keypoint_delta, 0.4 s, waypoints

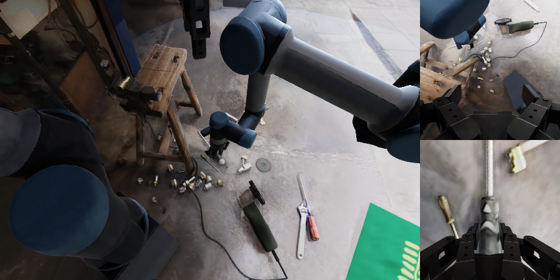R 36 908 508, 0 100 0, 84 0 54, 29. L -28 201 347, 0 100 -2, 22 -2 -97, 85. Camera 506, 0 83 55, 100 0 0

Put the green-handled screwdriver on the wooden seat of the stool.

R499490500525500516476500485
